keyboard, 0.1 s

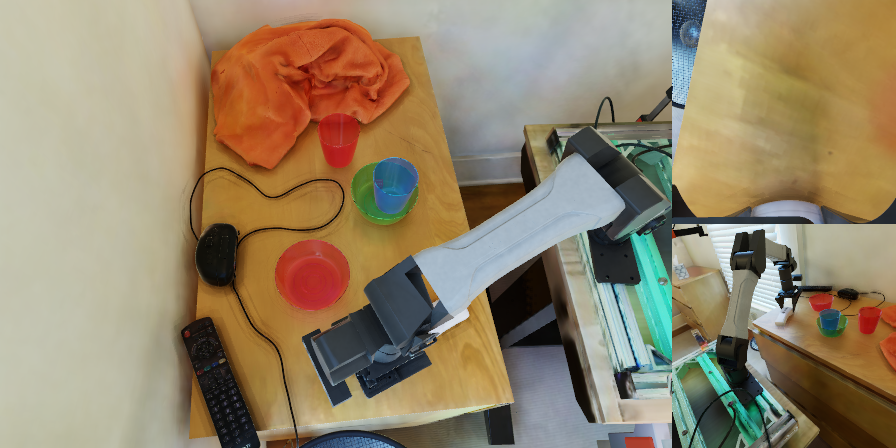R 97 674 145, -4 100 -1, -45 -1 89, 58. Camera 694, 0 89 46, 100 0 0

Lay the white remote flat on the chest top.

> x41
